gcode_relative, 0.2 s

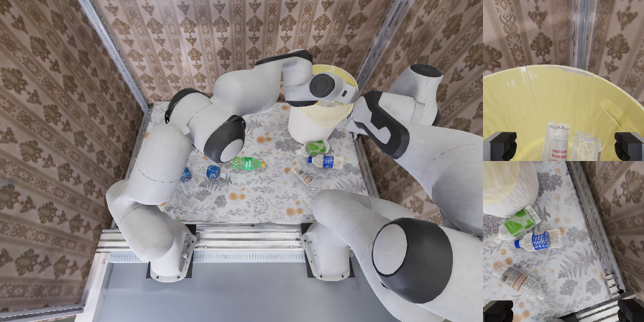R 272 -431 309, -2 -1 -100, -34 -94 2, 78. L 528 -354 315, 64 -47 -61, -59 -81 0, 77. Camera -169 6 952, 49 2 -87, 0 -100 -3

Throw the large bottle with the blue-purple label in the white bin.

T2 G91 G1 X0.0 Y0.0 Z0.0 A0.0 B0.0 C0.0 S77.7
